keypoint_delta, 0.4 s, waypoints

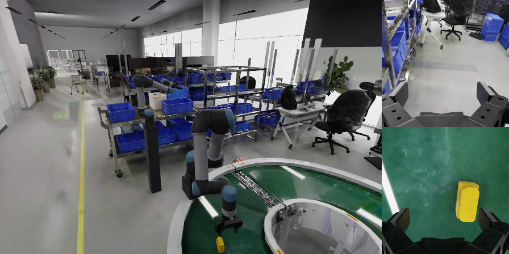R 210 976 812, 3 100 -3, -98 2 -22, 85. L -135 516 2765, 85 43 31, 40 -15 -90, 85. Camera 1084, 0 37 93, 100 0 0

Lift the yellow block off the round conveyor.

R466512492499502501488498513 L500500500498500504502499496
